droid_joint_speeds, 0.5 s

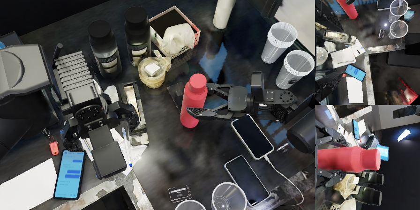R joints -19 -48 14 -105 -41 25 44, 545 -149 184, 46 84 -28, 88 -48 0, 60. L joints -125 31 -112 -86 22 -36 -86, 449 101 298, 0 0 -100, -12 99 0, 108. Camera 222 50 889, 42 -13 -90, -29 -96 0

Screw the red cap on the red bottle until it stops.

[-0.07, 0.37, -0.19, -0.03, 0.12, 0.46, -0.90, 0.58, -0.01, 0.00, -0.01, 0.00, 0.01, -0.01, 0.01, 0.00]
